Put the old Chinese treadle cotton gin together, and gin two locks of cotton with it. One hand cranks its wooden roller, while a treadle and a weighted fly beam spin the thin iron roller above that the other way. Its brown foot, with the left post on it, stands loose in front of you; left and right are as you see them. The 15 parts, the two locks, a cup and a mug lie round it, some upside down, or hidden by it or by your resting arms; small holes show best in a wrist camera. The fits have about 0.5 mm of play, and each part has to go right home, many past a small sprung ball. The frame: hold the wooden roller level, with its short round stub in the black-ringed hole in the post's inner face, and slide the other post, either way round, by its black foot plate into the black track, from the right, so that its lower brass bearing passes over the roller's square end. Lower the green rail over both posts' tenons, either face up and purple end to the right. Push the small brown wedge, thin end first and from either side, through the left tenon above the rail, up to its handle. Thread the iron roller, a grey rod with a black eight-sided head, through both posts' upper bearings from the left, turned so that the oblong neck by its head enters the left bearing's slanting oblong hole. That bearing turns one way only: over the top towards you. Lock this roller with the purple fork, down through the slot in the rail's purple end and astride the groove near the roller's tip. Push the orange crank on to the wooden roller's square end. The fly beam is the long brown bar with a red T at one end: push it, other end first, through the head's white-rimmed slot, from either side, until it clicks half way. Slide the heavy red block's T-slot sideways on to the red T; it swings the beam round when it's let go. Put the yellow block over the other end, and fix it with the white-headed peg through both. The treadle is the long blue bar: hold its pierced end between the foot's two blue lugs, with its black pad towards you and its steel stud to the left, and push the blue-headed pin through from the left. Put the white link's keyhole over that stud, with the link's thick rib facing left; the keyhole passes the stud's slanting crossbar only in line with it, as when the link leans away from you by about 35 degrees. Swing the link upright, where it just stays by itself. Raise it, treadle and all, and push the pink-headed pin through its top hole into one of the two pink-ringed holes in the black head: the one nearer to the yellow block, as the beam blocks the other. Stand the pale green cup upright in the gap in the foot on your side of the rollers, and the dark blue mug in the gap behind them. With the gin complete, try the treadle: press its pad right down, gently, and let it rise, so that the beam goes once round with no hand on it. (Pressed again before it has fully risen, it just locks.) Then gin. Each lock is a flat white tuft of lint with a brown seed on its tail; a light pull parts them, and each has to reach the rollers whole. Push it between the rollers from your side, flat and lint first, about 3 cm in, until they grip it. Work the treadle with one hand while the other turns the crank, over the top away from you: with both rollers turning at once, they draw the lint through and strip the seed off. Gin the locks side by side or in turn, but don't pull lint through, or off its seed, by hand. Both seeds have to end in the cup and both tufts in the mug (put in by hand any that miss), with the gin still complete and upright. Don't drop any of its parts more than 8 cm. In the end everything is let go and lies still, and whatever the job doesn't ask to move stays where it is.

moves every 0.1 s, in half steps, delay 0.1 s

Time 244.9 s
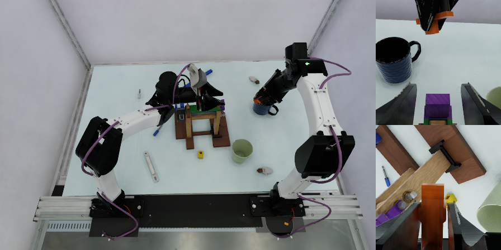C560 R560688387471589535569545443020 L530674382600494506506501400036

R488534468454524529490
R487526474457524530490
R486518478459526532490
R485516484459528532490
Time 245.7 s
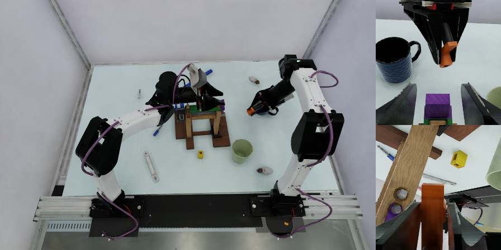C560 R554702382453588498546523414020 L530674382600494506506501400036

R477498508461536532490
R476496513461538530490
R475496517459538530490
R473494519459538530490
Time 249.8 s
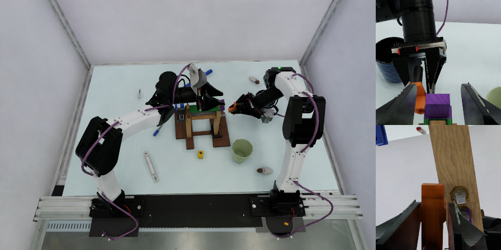C560 R538709388425563482507481402020 L530674382600494506506501400036

R498504498
hold
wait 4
R497498492504500499490
R493496483508500501490
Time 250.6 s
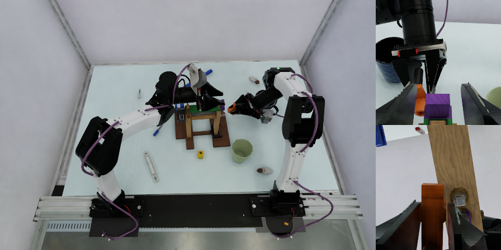C560 R538710388425563482507480402020 L530674382600494506506501400036

R491494485508500501490
R490480488514502499490
R491464494522502500490
R490460490524502500490
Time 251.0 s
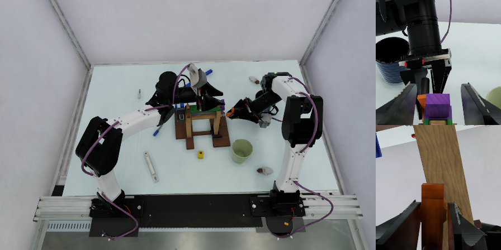C560 R536714384425563481507479403020 L530674382600494506506501400036

R490460490523502502490
R490466492523500502490
R490470490521500502490
R493472493518500501490
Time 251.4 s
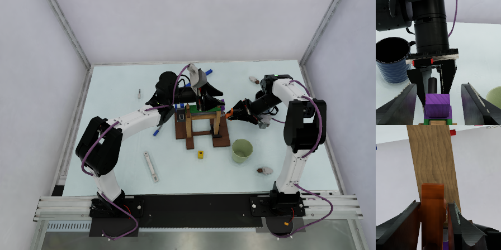C560 R535712382425564484507484402020 L530674382600494506506501400036

R496472499516502501490
R499470504514502501490
R499472504512502500490
R500474502510500500490
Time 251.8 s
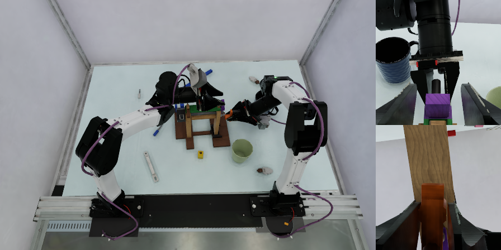C560 R534711381425564486507487401020 L530674382600494506506501400036

R500474502510500500490
R500474502510500500490
R500482502508500501490
R500490502
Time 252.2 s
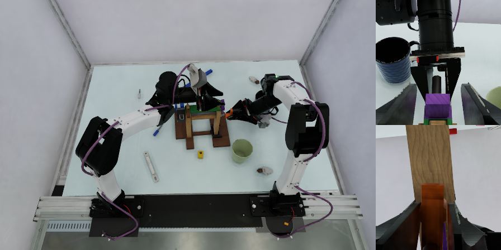C560 R534708381425565489507491401020 L530674382600494506506501400036

hold
R501502504
R501502504
R501502504
R501502504
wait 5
R494502503
R490502502
R486504503
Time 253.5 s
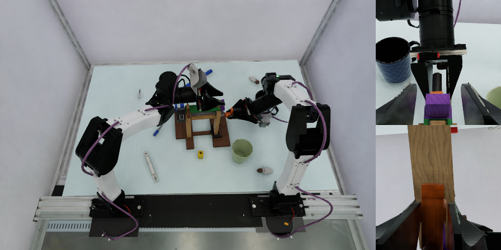C560 R534708382425565490507492401020 L530674382600494506506501400036

R482504501
R482502499
R482502499
R487502498
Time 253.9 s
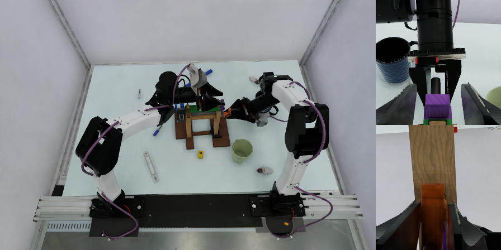C560 R532708382425565489507493401020 L530674382600494506506501400036

R491504498
R498504498
hold
hold
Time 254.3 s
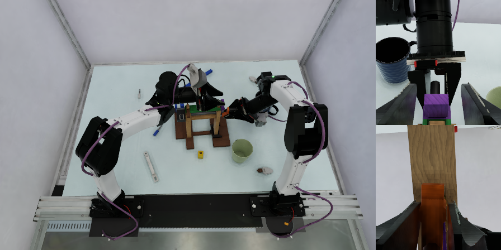C560 R531708382425565489508492401020 L530674382600494506506501400036

hold
R500504498
R500504498
R500504498
R500504498
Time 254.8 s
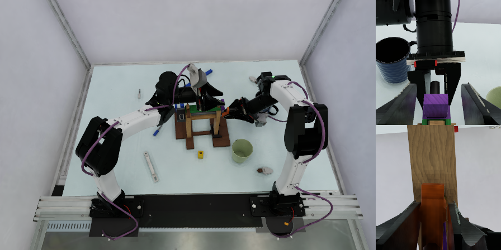C560 R531708382424565489507492401020 L530674382600494506506501400036

hold
hold
hold
hold
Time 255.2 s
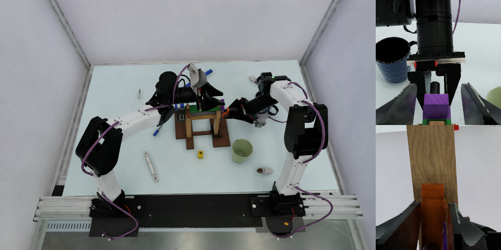C560 R530708382424564489507491401020 L530674382600494506506501400036

hold
R496500499
R489500498
R487498498500498498490
R485498497
R485496497498498502490
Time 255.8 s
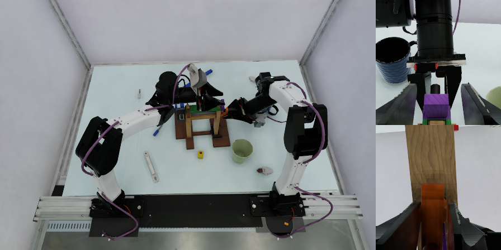C560 R529708382424564489507491401020 L530674382600494506506501400036

R485494497
R491494498
R491494498
R491494498
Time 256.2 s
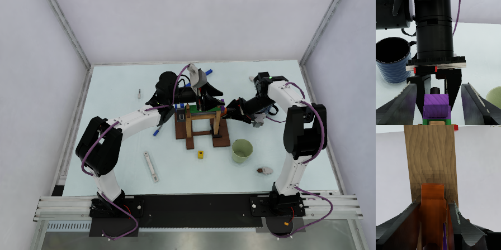C560 R528708382424564489507491401020 L530674382600494506506501400036

R491494498
R491494498
R491494498
R493494497
R493494497
R493494497
R493494497
R493496497
R493496497
R493496497
R496498499 L490494512501494504500
R498500500500500500490 L482488522499490508500
R498500500500500500516 L473484529500484510500
R498500498500500500516 L468472536502480512500
R518494501500500500515 L461464540504478511500
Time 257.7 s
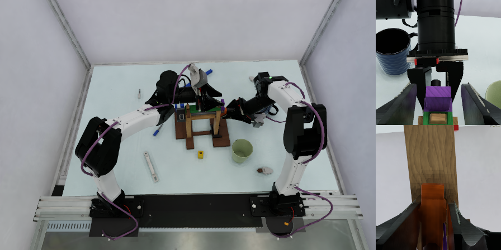C560 R527708381424564489507491401026 L529676383600498509509499400036

R546490506 L461464540505476513500
R560484507 L456472539505476515500
R569480510 L452482539503474518500
R556486508 L445490541502472522500
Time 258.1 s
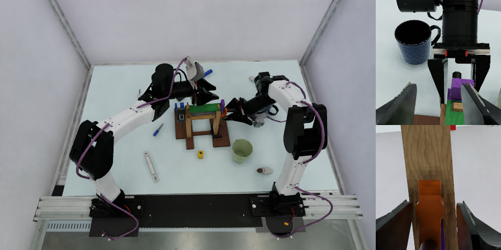C560 R531706382424564489507492401034 L523672389598505519519501402036

R539496503 L437494542500470524500
R526506497 L428498542502470530500
R522508500 L422504539502470532500
R521508504 L415514536501470536500
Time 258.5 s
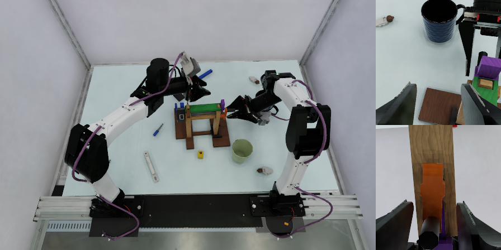C560 R533704382424564489508493401034 L514673395593517532532504405036

R521508504 L410524531499470541500
R519508505 L405534528498470545507
R515506503 L399538525499470547507
R508502501 L392546520497472551509
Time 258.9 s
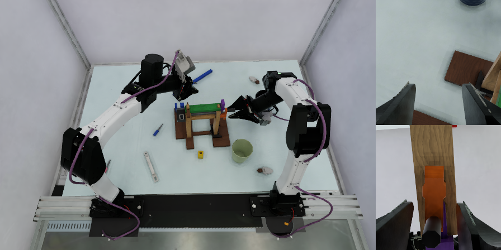C560 R535705382424563489507491401034 L502679400583534544544510411042

L387550517496474554505
L384550513494478556506
L384552509494482556500
L385556503493484558506
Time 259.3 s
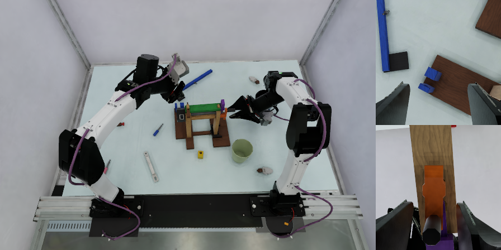C560 R536705382424564488508491401034 L486688402566555551550519415049

L384562501489488559500
L386564497487490559507
L386566499485494560500
L387574496481496561506
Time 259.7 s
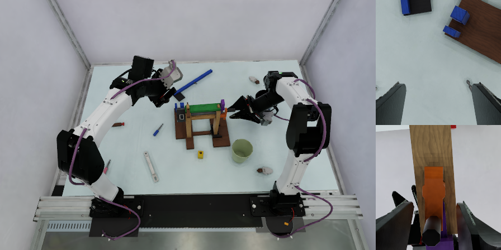C560 R536705382424564488508491401034 L470696402547572552549528417057

L389576494477498561500
L389572492474502560500
L390566490474504558500
L390562490472506556500
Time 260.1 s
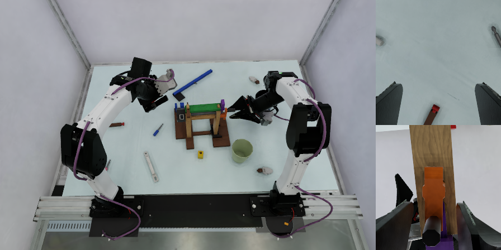C560 R536705382424564488508491401034 L455708401525587544541531414060

L392562488470508556500
L394560487467510555500
L395560485465512553500
L395558483463514552500
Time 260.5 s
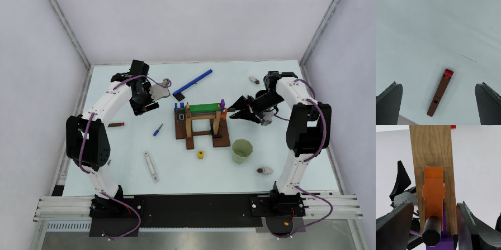C560 R536705382424564488508491401034 L440718400504595531531528409060

L395556483460516550500
L397556482458518548500
L397556484456520547500
L405552483457520541500
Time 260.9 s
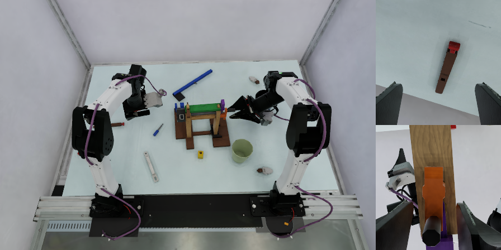C560 R536705382424564488508491401034 L428726398488598517521520404060

L412548484456520537500
L430536483463516529500
L446524486470514524500
L465512486479510516500
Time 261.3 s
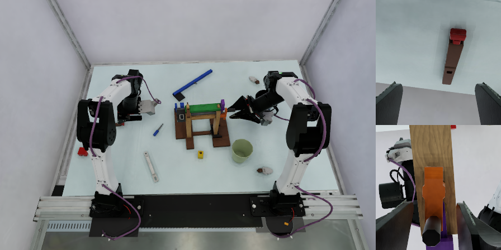C560 R536705382424564488508491401034 L416735397473596503512506401060

L477502486484506511500
L483500487485504507500
L485500484487502506500
L485502484487502506500
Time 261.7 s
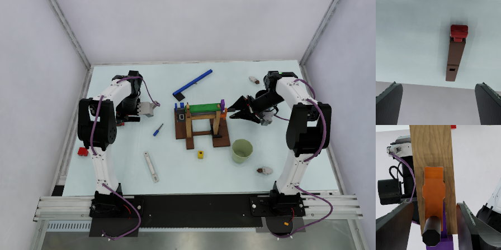C560 R536705382424564488508491401034 L415735398471596502509505401060

L485504483487500506500
L487504484487500505500
L492504489491500504500
L497500492
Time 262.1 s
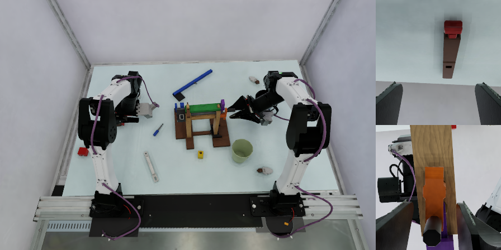C560 R536705382424564488508491401034 L413735396469595498509501400060

hold
hold
hold
L503498504
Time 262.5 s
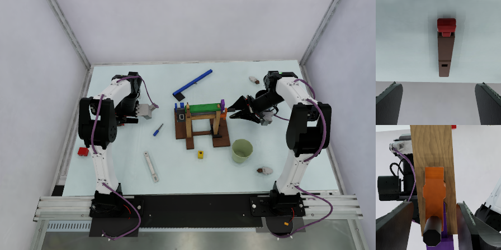C560 R536705382424564488508491401034 L413735395468595496509498400060

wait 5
L506508497503500485487
L509518492505498471487
L510528490504498467483
L510530490505498471492
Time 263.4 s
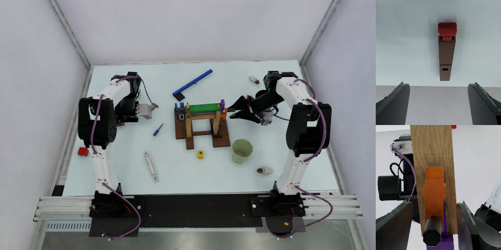C560 R536705382424564488508491401034 L413738394474596495509497400045

L513524495508500476495
L516516501507502482500
L514514501508500486500
L509512502508500488500
